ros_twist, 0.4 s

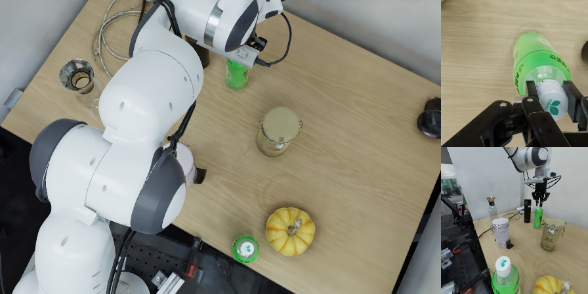R 676 -58 199, -1 -1 -100, 11 99 -1, 30. Camera 181 -193 1230, 23 8 -97, 35 -94 0

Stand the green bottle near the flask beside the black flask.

twist: {linear: {x: -0.002, y: 0.002, z: -0.001}, angular: {x: 0.01, y: 0.00, z: 0.00}}
gripper: {position: 0.069}
